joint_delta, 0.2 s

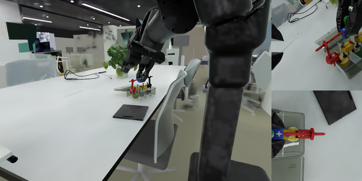R joints -118 -31 133 -115 -99 24 -1, 414 -9 107, 17 48 -86, 94 -33 0, 20. L joints -53 81 -69 -140 -42 11 -36, 445 150 192, 68 -43 -60, -18 69 -70, 21. Camera 89 833 297, 38 -89 -28, -92 -39 -1

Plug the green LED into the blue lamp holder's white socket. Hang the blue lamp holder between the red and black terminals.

R506493502498510489500491 L500500500500500500500501
